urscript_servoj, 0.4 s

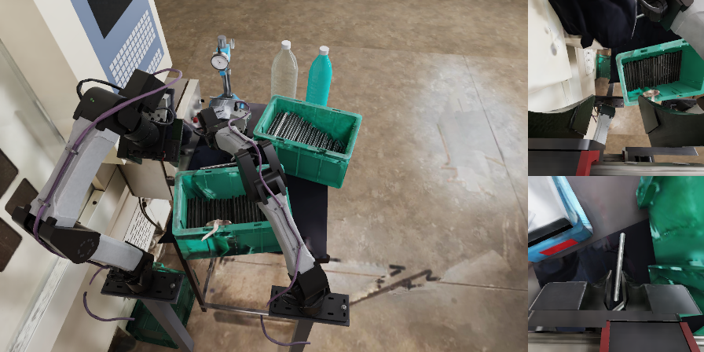R joints 37 145 120 -35 42 48, 513 45 19, 71 -30 -64, -39 -92 0, 20. L joints -21 72 100 -92 -11 -19, 199 176 301, 47 2 -88, 2 -100 -1, 87. Camera -326 -149 956, 61 8 -79, 13 -99 0
servoj([0.6538, 2.5295, 2.1009, -0.6098, 0.7322, 0.8429]) # right
rq_move(198) # right
servoj([-0.3582, 1.2603, 1.7468, -1.5999, -0.1893, -0.3350]) # left
rq_move(0) # left

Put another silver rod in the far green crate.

servoj([0.6516, 2.5251, 2.1236, -0.6570, 0.7161, 0.8416]) # right
rq_move(255) # right
